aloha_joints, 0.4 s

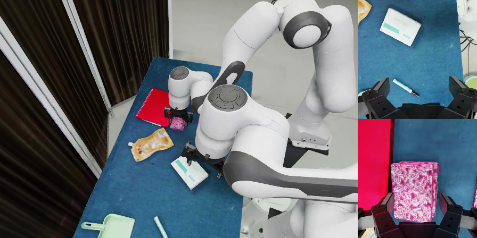R joints 11 29 8 -122 -9 151 62, 542 -67 23, 1 -1 -100, -99 -14 -1, 66. L joints -1 -41 -1 -153 0 114 45, 337 242 313, 3 1 -100, -100 3 -3, 85. Camera 305 536 975, 21 -53 -82, -93 -37 1
[-0.015, -0.719, -0.011, -2.668, 0.001, 1.981, 0.787, 1.00, 0.188, 0.508, 0.135, -2.133, -0.158, 2.637, 1.084, 0.77]

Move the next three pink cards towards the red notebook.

[-0.015, -0.719, -0.011, -2.668, 0.001, 1.981, 0.787, 1.00, 0.173, 0.476, 0.153, -2.105, -0.133, 2.565, 1.061, 0.77]
